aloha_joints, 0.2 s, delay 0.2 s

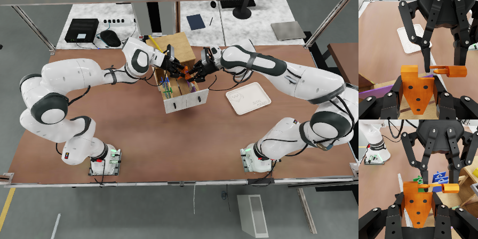R joints 47 -19 -4 -134 60 139 -86, 347 -57 407, -1 79 -61, 100 1 -1, 46. L joints -98 -6 47 -121 -56 148 80, 386 -25 402, 2 -78 -62, -100 -2 0, 46. Camera -274 -8 1192, 41 1 -91, -1 -100 -2
[-1.714, -0.108, 0.822, -2.120, -0.970, 2.588, 1.395, 0.52, 0.822, -0.332, -0.068, -2.339, 1.047, 2.421, -1.510, 0.52]

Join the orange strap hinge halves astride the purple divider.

[-1.714, -0.128, 0.820, -2.131, -0.968, 2.587, 1.399, 0.07, 0.820, -0.332, -0.068, -2.339, 1.047, 2.420, -1.510, 0.07]
